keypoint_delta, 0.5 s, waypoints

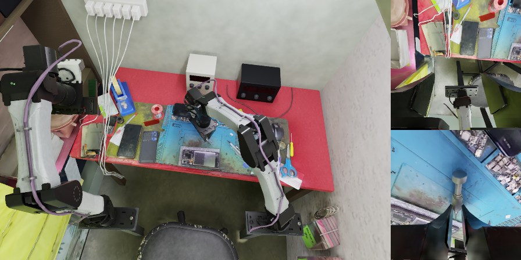R 58 900 460, -5 100 8, 84 0 55, 15. L -343 606 400, 3 87 50, 100 -2 -3, 87. Camera 919, 1 88 48, 100 -1 0

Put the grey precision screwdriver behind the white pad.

R498501502485499488516500508 L517512506459502501542500499
